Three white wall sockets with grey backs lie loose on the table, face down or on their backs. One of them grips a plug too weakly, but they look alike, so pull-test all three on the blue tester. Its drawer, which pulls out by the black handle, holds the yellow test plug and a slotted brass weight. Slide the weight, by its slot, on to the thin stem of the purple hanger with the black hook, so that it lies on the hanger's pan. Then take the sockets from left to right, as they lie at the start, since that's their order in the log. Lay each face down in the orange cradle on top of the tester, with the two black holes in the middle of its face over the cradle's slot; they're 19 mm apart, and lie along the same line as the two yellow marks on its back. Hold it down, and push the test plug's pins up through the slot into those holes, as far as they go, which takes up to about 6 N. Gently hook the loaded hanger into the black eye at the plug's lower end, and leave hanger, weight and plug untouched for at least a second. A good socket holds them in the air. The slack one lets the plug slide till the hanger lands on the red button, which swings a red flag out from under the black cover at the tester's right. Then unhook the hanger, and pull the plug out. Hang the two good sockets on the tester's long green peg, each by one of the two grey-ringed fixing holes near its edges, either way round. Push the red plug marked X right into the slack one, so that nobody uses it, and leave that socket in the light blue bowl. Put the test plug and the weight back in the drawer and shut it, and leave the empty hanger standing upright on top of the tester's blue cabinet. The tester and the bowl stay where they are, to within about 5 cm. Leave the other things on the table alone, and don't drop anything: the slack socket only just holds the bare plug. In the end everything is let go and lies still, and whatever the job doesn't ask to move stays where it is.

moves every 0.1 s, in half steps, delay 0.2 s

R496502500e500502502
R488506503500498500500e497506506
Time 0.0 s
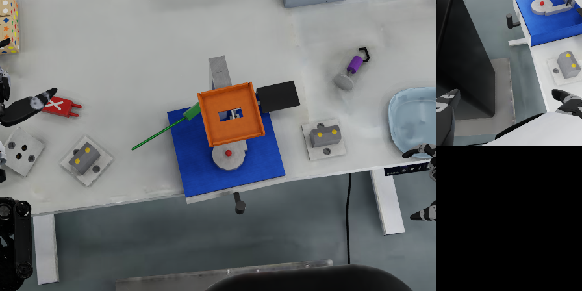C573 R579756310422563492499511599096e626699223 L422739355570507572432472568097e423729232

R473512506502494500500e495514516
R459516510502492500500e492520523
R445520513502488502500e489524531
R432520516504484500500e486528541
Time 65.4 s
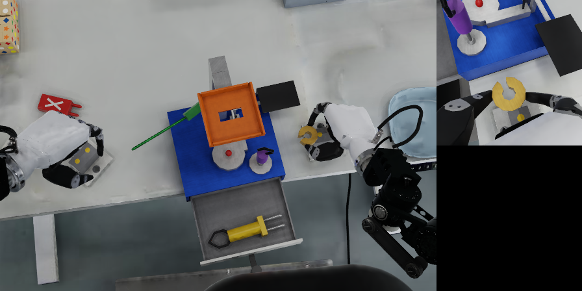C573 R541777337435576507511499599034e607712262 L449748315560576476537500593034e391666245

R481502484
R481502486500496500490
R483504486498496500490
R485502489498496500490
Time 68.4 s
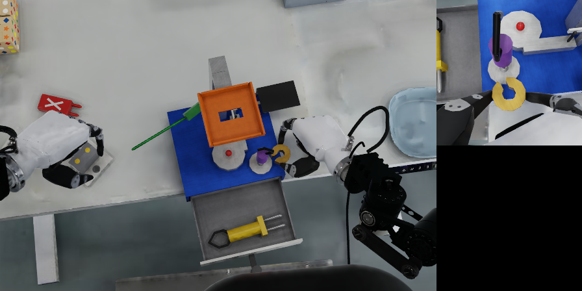C573 R529778329437577492488500599034e605712265 L449748315560576476537500593034e391666245

R492500503500492500490
R492500503500490500490
R490498505500490500490
R490500505500492500490
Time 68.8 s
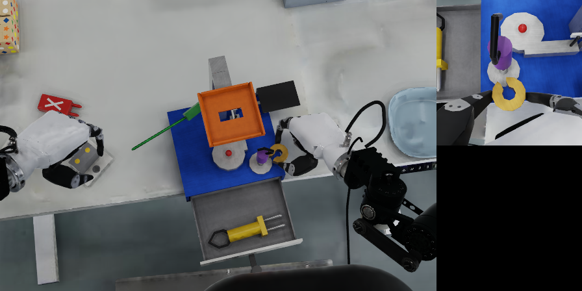C573 R527778329437577487481500598034e604711267 L449748315560576476537500593034e391666245

R488498505502492500490
R490500503502492500490
R496498504
hold
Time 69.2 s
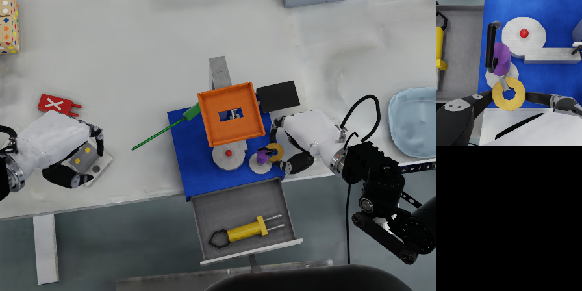C573 R525779330438577485476500597034e603711268 L449748315560576476537500593034e391666245

hold
hold
R494498497
R491498493
R487500491
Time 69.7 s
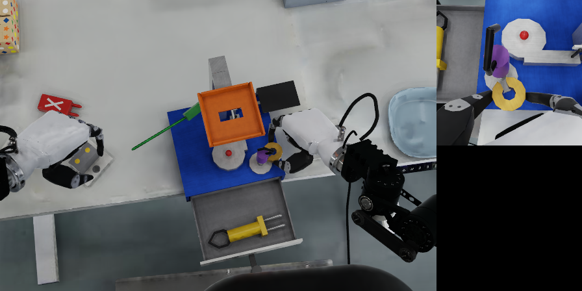C573 R525779330438577484475500597034e602711268 L449748315560576476537500593034e391666245

R487500491
R491500491
R493500491
R493502493
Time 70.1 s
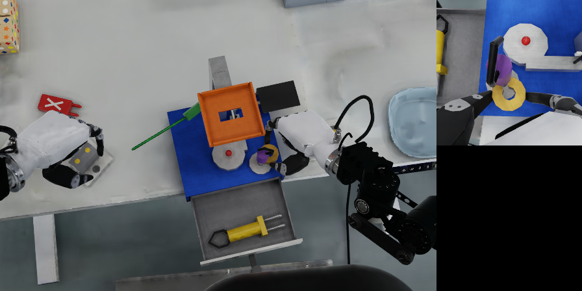C573 R523778329438577484475500597034e602711268 L449748315560576476537500593034e391666245

R491502491
R491500491
R491500491
R493502493
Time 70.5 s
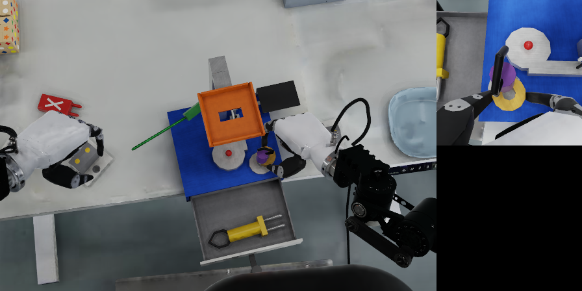C573 R521778327438577484475500597034e602712268 L449748315560576476537500593034e391666245

R495502494
R496504496
R496508496
R496510496
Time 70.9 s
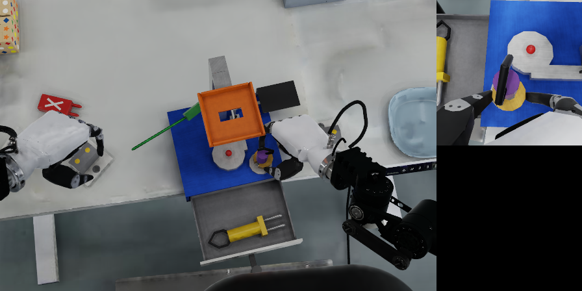C573 R520778327438577484475500597034e601712268 L449748315560576476537500593034e391666245

R496510496
R496510496
R496508496
R498504496
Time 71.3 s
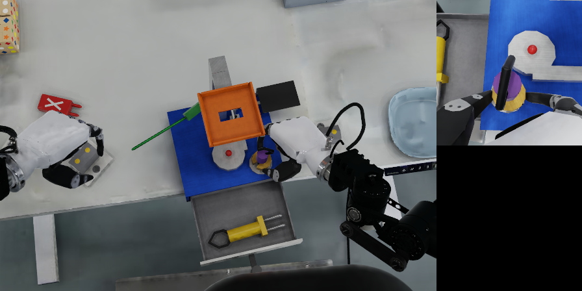C573 R520780326438577484475500597034e600713268 L449748315560576476537500593034e391666245

hold
hold
hold
R500502498500500500522
R500502498500500500522
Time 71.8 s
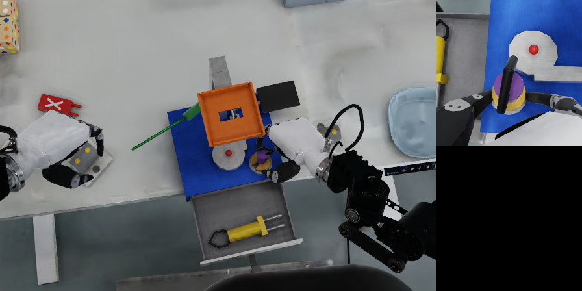C573 R520781326438577484475500597034e600713268 L449748315560576476537500593035e391666245

R500500500500500500514
R500500500498500500505
hold
hold
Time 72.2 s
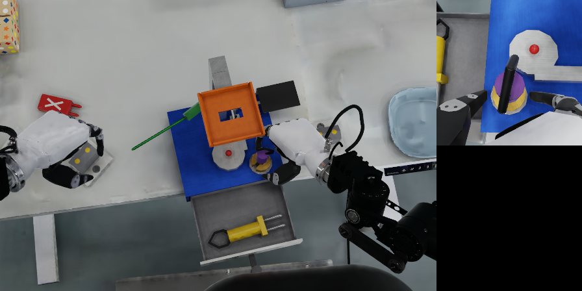C573 R520781326438577484475500597046e600713268 L449748315560576476537500593035e391666245

hold
R508492505
R518484506
R520484506
R522486506
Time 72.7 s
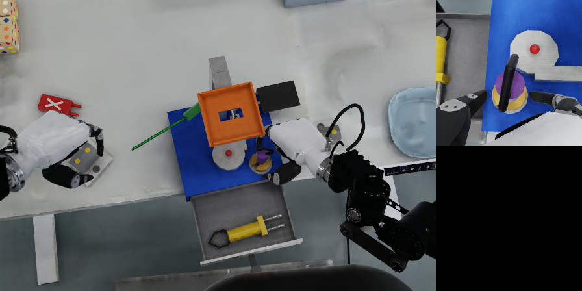C573 R520780326438577483475500597046e601713268 L449748315560576476537500593035e391666245

R522484506
R522484506
R512492503
R504498502
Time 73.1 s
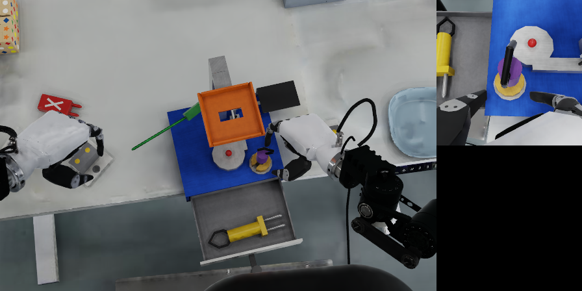C573 R524777327438577484475500597046e604711267 L449748315560576476537500593035e391666245

hold
hold
hold
L479520508505502510540
L456538516508502519540
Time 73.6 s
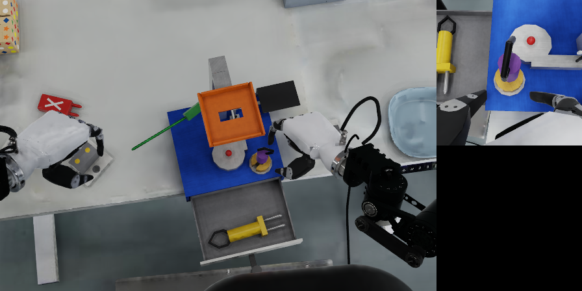C573 R525776327438577484475500597047e605710267 L449748315560576476537500593035e391666245

L448546518508502521533
L448546518508504521516
L448548518508504521508
L450546518508502519500
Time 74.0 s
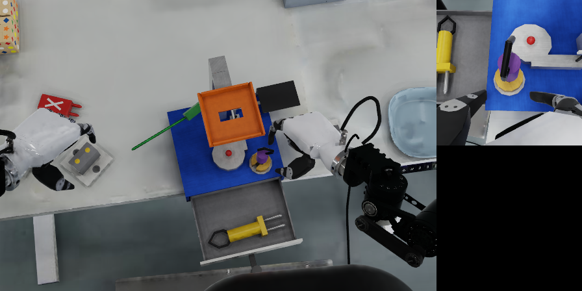C573 R525776327438577484475500597047e605710267 L440755319548586480540499592082e392668248

L450546518508502521500
L446548517508502521500
L448546516508504519500
L448548516508504521500
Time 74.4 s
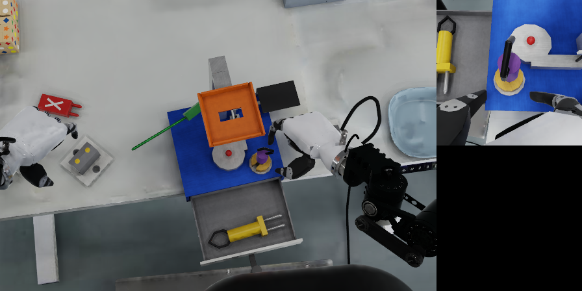C573 R525776327438577484475500597047e605710267 L431763323536592485542499591082e393671250

L448548518508502521500
L455544514508502519500
L469528507505502512500
L477524506503502510500
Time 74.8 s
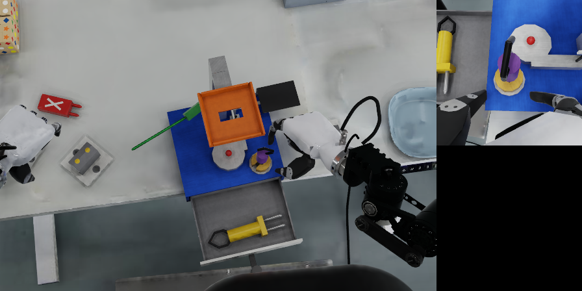C573 R525776327438577484475500597047e605710267 L419773327520598491544499590082e395676254

L475522508503502510500
L477524506503502508500e502522500
L479518506503500508500e500520498
L484516503501500506500
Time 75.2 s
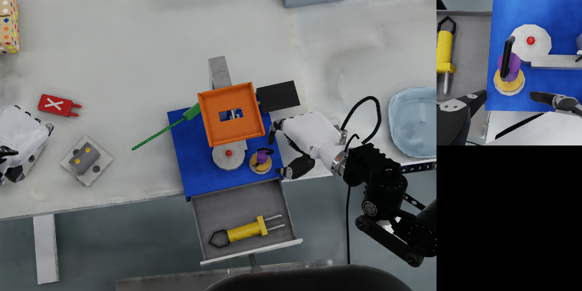C573 R525776327438577484475500597047e605710267 L414777328513599494546500589082e396679255

L488512503502500504500
L490510503502502504500
L490512503502502504500
L488512503502500504500
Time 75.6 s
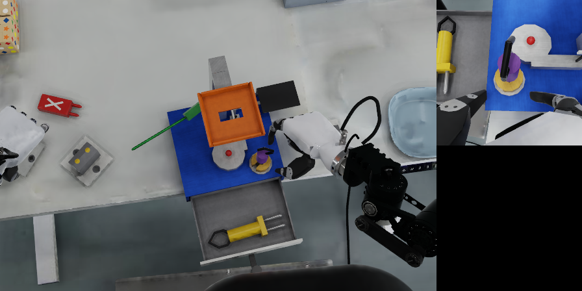C573 R525776327438577484475500597047e605710267 L412780329510599495546500589082e396682255

L490510501502500504500
L494506499
hold
hold
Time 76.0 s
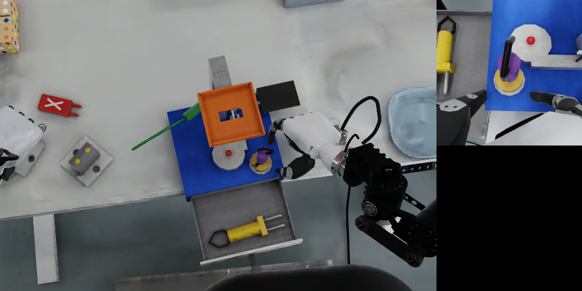C573 R525776327438577484475500597047e605710267 L410781330507600496546500589082e397683256

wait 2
L492512503
L483524509
L479530510
L479528510
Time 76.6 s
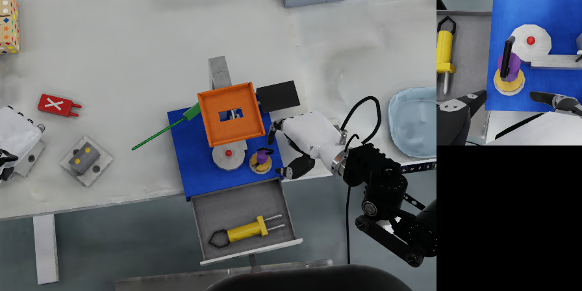C573 R525776327438577484475500597047e605710267 L409783331507600496546500589083e397684256

L490516505
L498506502
L502500502500500500470
L500500500500500500470
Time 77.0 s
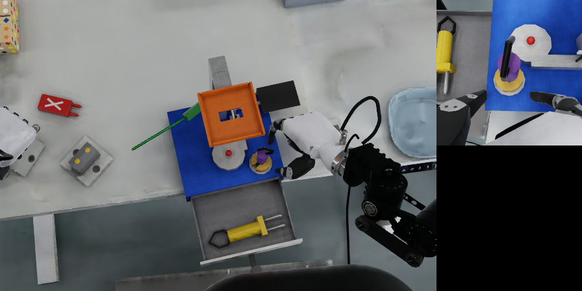C573 R525776327438577484475500597047e605710267 L405787332507600496546500589083e400689258

L500500500500500500486
L500500500500500500489
L500500500500500500489
L500500500500500500489
L511474493499498492490
L519446486497496486490
L534440481496492476490
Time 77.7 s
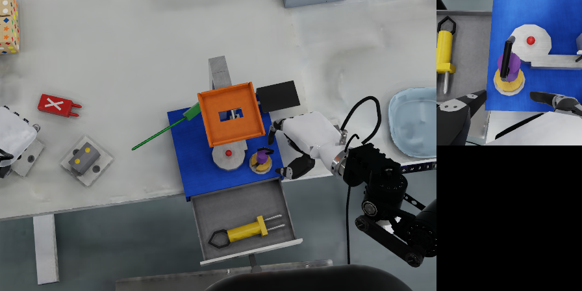C573 R525776327438577484475500597047e605710267 L406787332508600496546500589071e399688257

L548452474495490467490
L532476481496496480490
L530478481496496480490
L544472474495492469490
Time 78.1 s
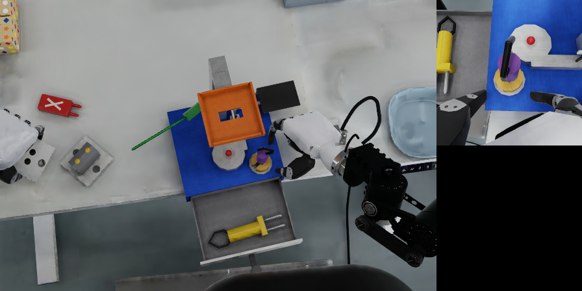C573 R525776327438577484475500597047e605710267 L413778327525597493541496591071e395681253

L534480481496494480490
L534482479496494480490
L549474472495492469490
L534482479496496480490
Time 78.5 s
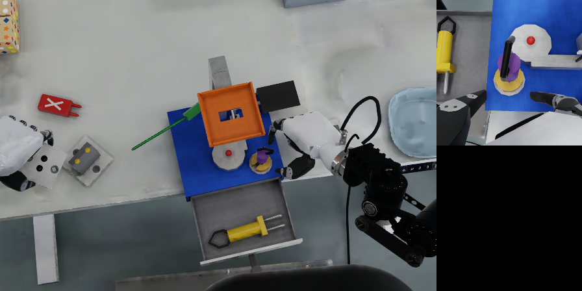C573 R525776327438577484475500597047e605710267 L421773322542590491536492593071e392679249

L536484481496494480490
L550478474495490469490e492504475
L538484477496496478490e494506479
L536488479496496480490
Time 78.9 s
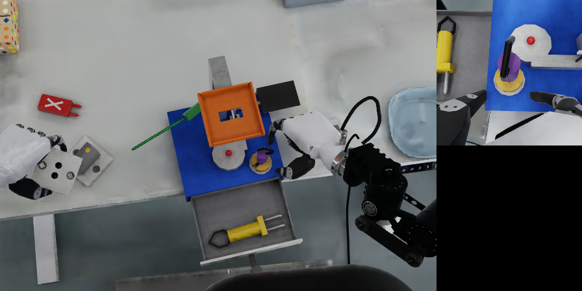C573 R525776327438577484475500597047e605710267 L429769318557582491530490595071e391678246

L550482474492492471490
L542486480496494480490
L540488481496494480490
L552484478494492471490
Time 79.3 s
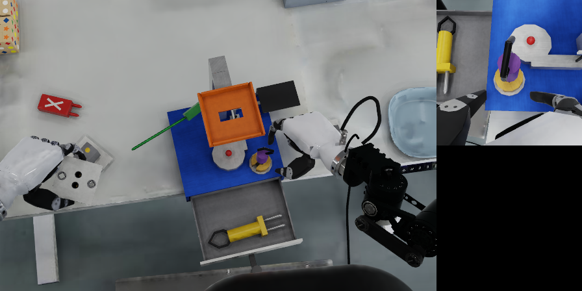C573 R525776327438577484475500597047e605710267 L439766313571569490524489597071e390680243

L542490480496496478490
L546490480496496478490
L558486479493492469490
L548490482494496477490
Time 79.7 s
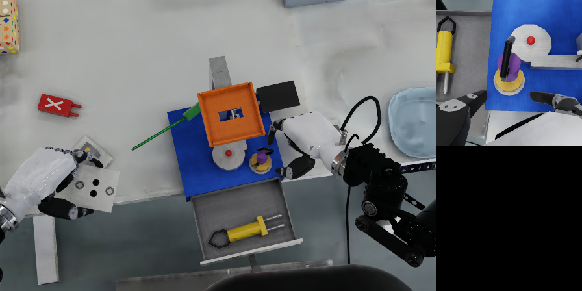C573 R525776327438577484475500597047e605710267 L447764309581558492518489598071e390681242

L546494484496496480490e501526488
L558490483494492471490e503538486
L546494482494494477490
L546494484494494477490
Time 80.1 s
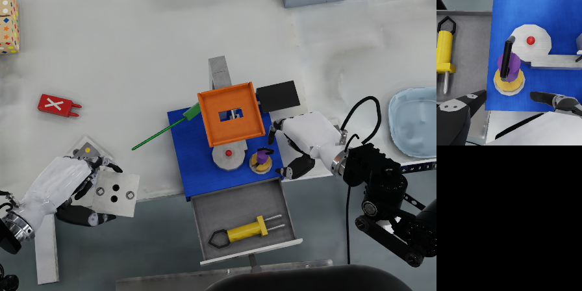C573 R525776327438577484475500597047e605710267 L457762306591542494512490599071e390685241

L559490487495492469490
L549494486496498478490
L545496488494496477490
L559492489493492469490e518554483
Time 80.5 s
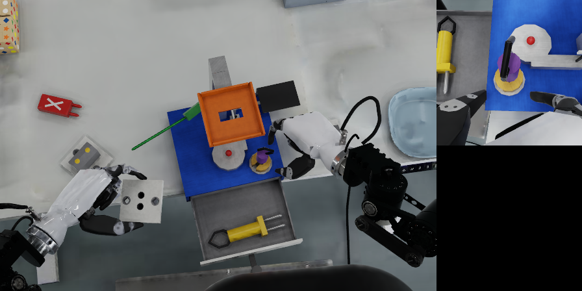C573 R525776327438577484475500597047e605710267 L469761302597523496506493600071e393693239

L547496488496496478490e514546479
L543498492494494477490
L557496495493492469490
L573492490491492463490
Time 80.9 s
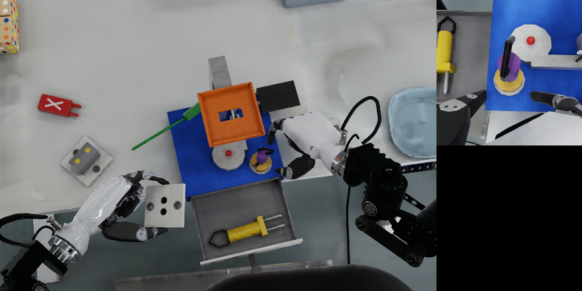C573 R525776327438577484475500597047e605710267 L478760301600506501500497600071e396702237

L567494496491492465490
L540496497496494480490e530548473
L536496499496496482490e531544469
L536496503492492477490
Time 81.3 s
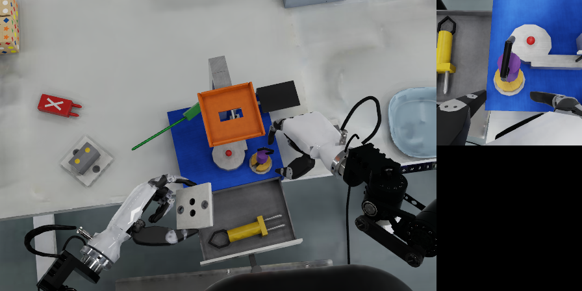C573 R525776327438577484475500597047e605710267 L491758300599484505496502600071e403712236

L540494501494494477490
L524498502497498486490
L518498504497498488490e524524482
L518496504497496488490e526524478
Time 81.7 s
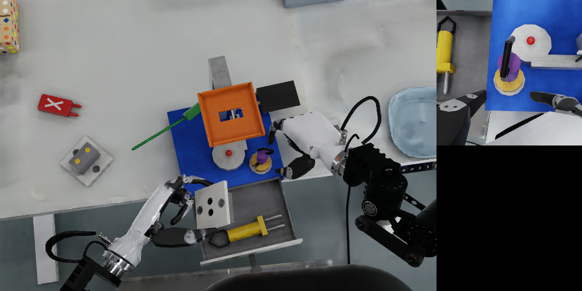C573 R525776327438577484475500597047e605710267 L497758300596473509492507599071e408719232

L520496502497496488490
L516498501499498490490
L516496503499498492490
L514496503497498492490
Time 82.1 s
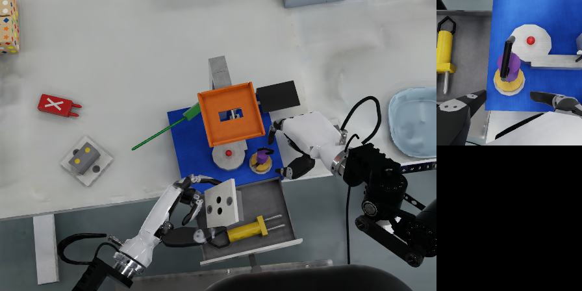C573 R525776327438577484475500597047e605710267 L500757300593465512491509599071e413723229

L514496503497498492490e521516484
L512498501499498494490e522516480
L506500501
hold
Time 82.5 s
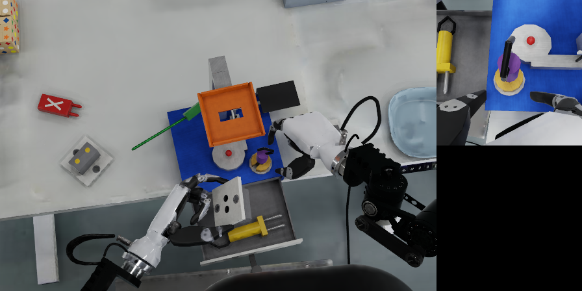C573 R525776327438577484475500597047e605710267 L503757301591461513491511599071e416725228

hold
hold
R510498497497502516519
R518498496493506530519
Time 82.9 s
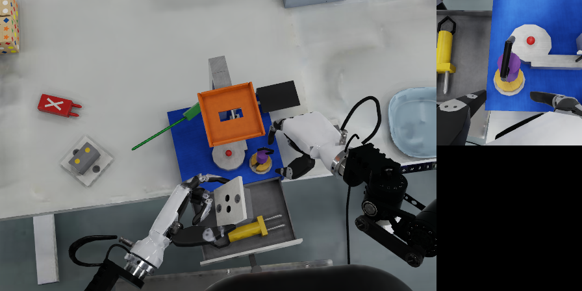C573 R525776327438577484475500597047e605710267 L503757301590460514490512599071e417726227

R533504489489508533512
R530502481487506533505
R526500478489506529500
R522498476490506527500
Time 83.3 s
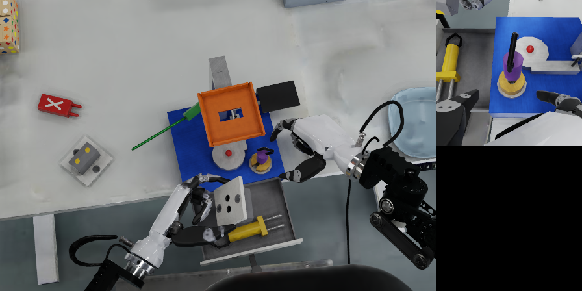C573 R528774326421558481477500597063e608711262 L503757301590460514490512599071e417726227

R516496477490504521500
R512496475492504517500
R508492473492504519500
R507492470492502519500
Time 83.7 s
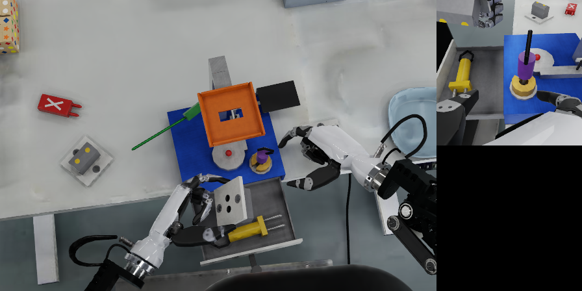C573 R530772322412544481480502598063e610713257 L503757301590460514490512599071e417726227

R506496476493502515500
R502496476493502513500
R498492474493504513500
R494490471493504515500
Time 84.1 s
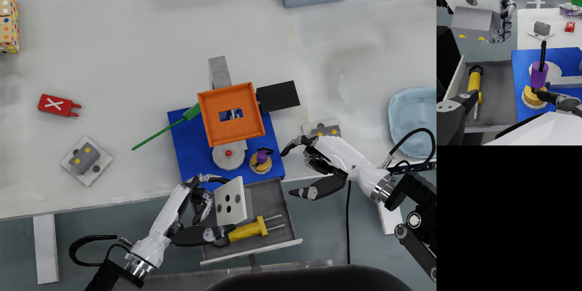C573 R531770318407531481481504598063e612714253 L503757301590460514490512599071e417726227

R494490471494504518500
R496496480495502512500
R492496481495502512500
R488490479495504516500
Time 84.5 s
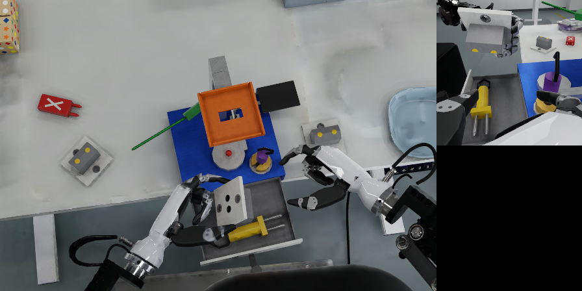C573 R530767312404520482483506598063e612716249 L503757301590460514490512599071e417726227

R484490475494504518500
R486492475495504516500
R490494481495502512500
R489496485495502510500
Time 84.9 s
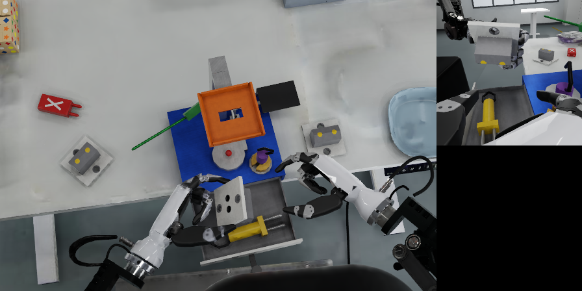C573 R527765309402510483484507598063e612717247 L503757301590460514490512599071e417726227

R487496487495504512500
R485496485495504512500
R487496487497504512500
R489496489497504510500
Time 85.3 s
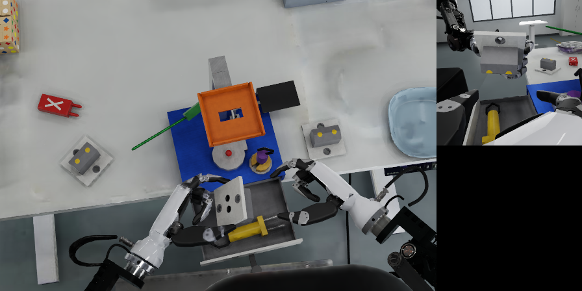C573 R524764306401500485486510598063e610719244 L503757301590460514490512599071e417726227

R491498489497504508500
R493498491497502508500e488514479
R495498494497502506500e490514481
R493504489495502506500
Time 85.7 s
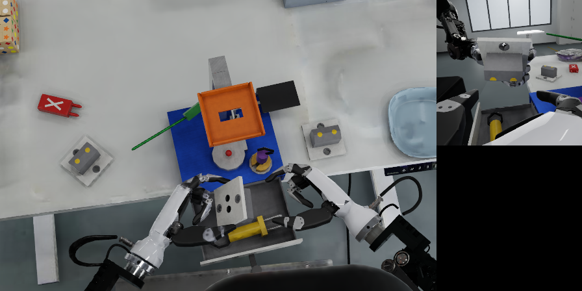C573 R523763305401495487487509599063e609721242 L503757301590460514490512599071e417726227

R493502491497502506500
R492500495497502506500
R492500495497502506500
R492500495497502508500
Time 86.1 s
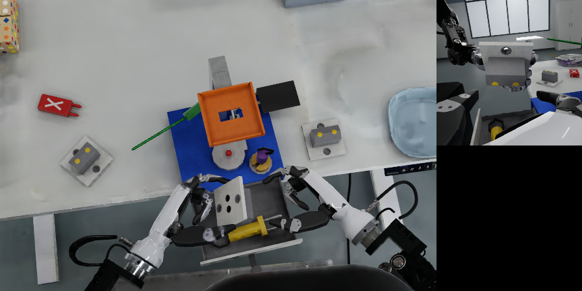C573 R521762303401490489488511599063e607723240 L503757301590460514490512599071e417726227

R493500493497504508500e485514483
R491500493497504506500e484514481
R489504491495502506500
R491500493497502508500
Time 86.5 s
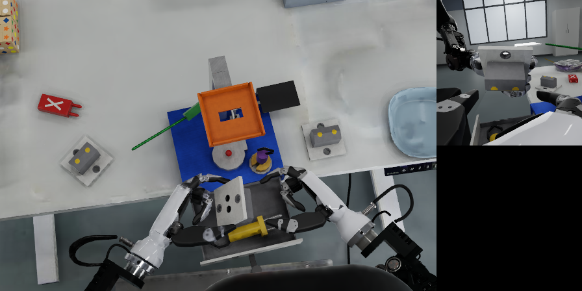C573 R520762303401486491489511599063e605725238 L503757301590460514490512599071e417726227

R493500493497502508500
R493502493497502506500
R496502496
Re493506489
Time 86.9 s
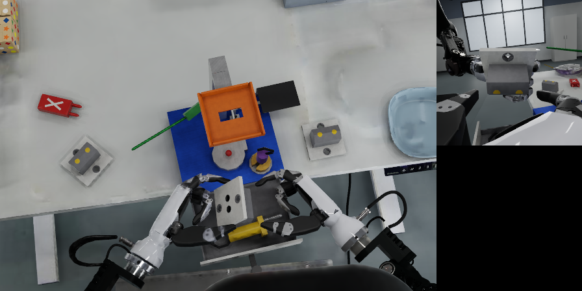C573 R518762302402480492490512599064e603727236 L503757301590460514490512599071e417726227

Re495504490
R498504496
hold
hold
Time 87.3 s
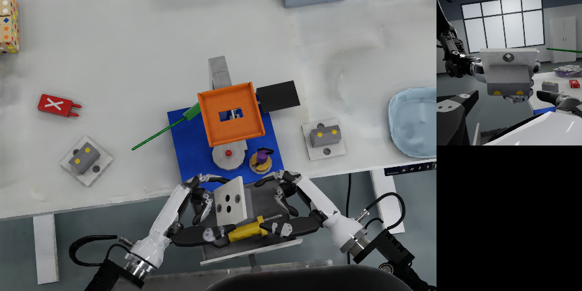C573 R518762302402480493490512599064e602727235 L503757301590460514490512599071e417726227

hold
hold
hold
hold
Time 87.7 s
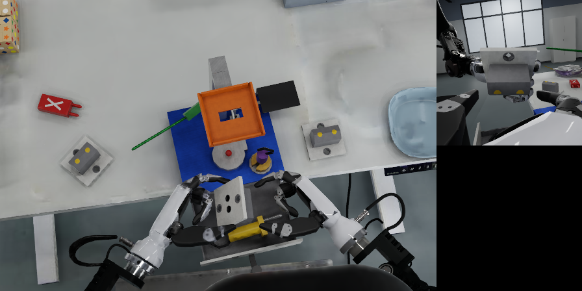C573 R518762302402480493490512599064e602728235 L503757301590460514490512599071e417726227

R488496499
R476494496
R476492496
R476494496
R474494498502500502500
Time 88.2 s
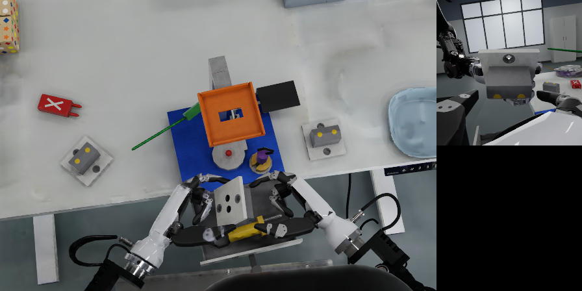C573 R515761301402480493490512599064e601728235 L503757301590460514490512599071e417726227

R476492498 Le507506487
R486496501 Le507506487
R496498502
R500498502500498500467
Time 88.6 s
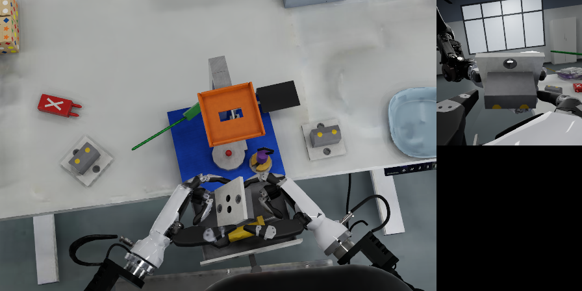C573 R511760301402479493490512599064e599729235 L504757301591460513490512599071e418727226

R500498502500498498467
R500500500502500498486e497502494
R500500498502500500488e495504492
R500502498500500500488
